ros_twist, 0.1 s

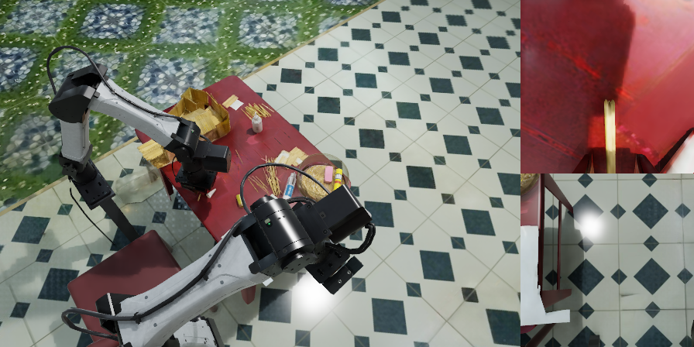R 277 -358 306, 46 -1 -89, -1 -100 0, 98. L 238 45 13, 0 -1 -100, 57 -82 0, 21. Camera 46 -456 909, 34 41 -84, 77 -64 0

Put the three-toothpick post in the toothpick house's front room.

right_twist: {linear: {x: 0.000, y: 0.000, z: 0.000}, angular: {x: 0.00, y: 0.00, z: 0.00}}
right_gripper: {position: 0.098}
left_twist: {linear: {x: -0.005, y: 0.006, z: -0.001}, angular: {x: 0.03, y: 0.04, z: 0.04}}
left_gripper: {position: 0.008}
